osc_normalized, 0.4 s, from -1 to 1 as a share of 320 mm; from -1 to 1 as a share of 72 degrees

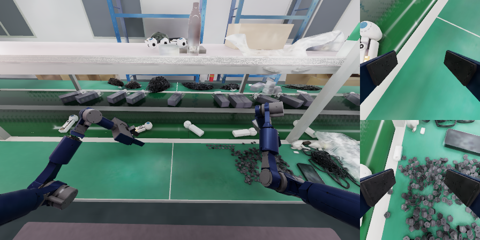R 604 -526 86, 7 -57 -82, -99 -12 0, 86. L 632 250 87, 32 -48 -81, -84 -54 -1, 86. Base. Camera 114 0 636, 79 1 -61, 1 -100 1

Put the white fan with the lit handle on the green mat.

[0.000, 0.000, 0.000, 0.000, 0.000, 0.000, -1.00, 0.000, 0.000, 0.000, 0.000, 0.000, 0.000, -1.00, 0.061, 0.016, 0.000]
